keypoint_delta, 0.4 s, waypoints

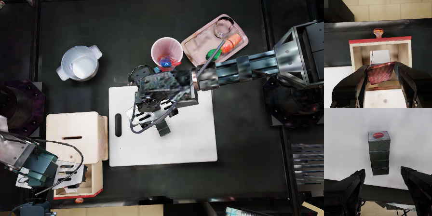R -11 629 71, 10 98 -16, 91 -3 41, 56. L -252 588 -104, 4 92 -39, -100 2 -6, 36. Camera 712, -1 99 17, 100 1 0

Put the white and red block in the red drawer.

R500500499496500499504499502 L503520466495517570483521571
